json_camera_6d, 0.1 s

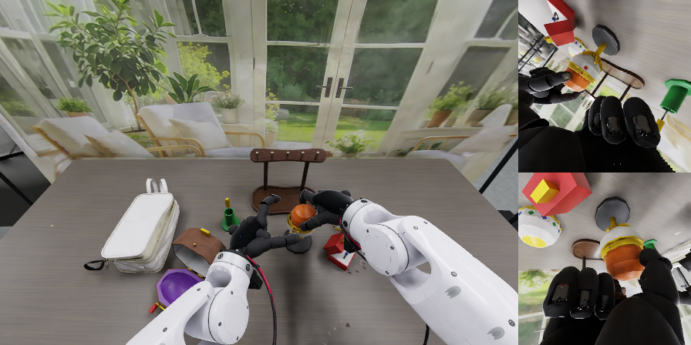R 128 116 592, -57 55 61, -13 68 -73, 56, tips -35 -113 210, -19 -181 206, -10 -118 108, 4 -116 107, 15 -113 96. L 55 141 557, 91 7 41, -26 -66 70, 91, tips -63 103 195, -44 215 193, -8 128 111, 4 125 96, 20 119 86. Camera 616, 0 -73 -68
{"right": {"position": [0.128, 0.116, 0.592], "rotation": [0.809, 0.494, 0.319, -0.126, 0.675, -0.727], "gripper": 0.056, "thumb": [-0.035, -0.113, 0.210], "index": [-0.019, -0.181, 0.206], "middle": [-0.010, -0.118, 0.108], "ring": [0.004, -0.116, 0.107], "little": [0.015, -0.113, 0.096]}, "left": {"position": [0.055, 0.141, 0.557], "rotation": [-0.315, 0.745, 0.588, -0.263, -0.664, 0.700], "gripper": 0.091, "thumb": [-0.063, 0.103, 0.195], "index": [-0.044, 0.215, 0.193], "middle": [-0.008, 0.128, 0.111], "ring": [0.004, 0.125, 0.096], "little": [0.020, 0.119, 0.086]}}

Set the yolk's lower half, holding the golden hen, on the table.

{"right": {"position": [0.128, 0.096, 0.576], "rotation": [0.807, 0.493, 0.325, -0.128, 0.683, -0.719], "gripper": 0.013, "thumb": [-0.035, -0.113, 0.210], "index": [-0.020, -0.182, 0.206], "middle": [-0.010, -0.118, 0.108], "ring": [0.004, -0.116, 0.107], "little": [0.015, -0.113, 0.096]}, "left": {"position": [0.055, 0.141, 0.557], "rotation": [-0.314, 0.746, 0.588, -0.264, -0.663, 0.700], "gripper": 0.093, "thumb": [-0.063, 0.103, 0.196], "index": [-0.044, 0.215, 0.193], "middle": [-0.008, 0.128, 0.111], "ring": [0.004, 0.125, 0.096], "little": [0.020, 0.119, 0.086]}}
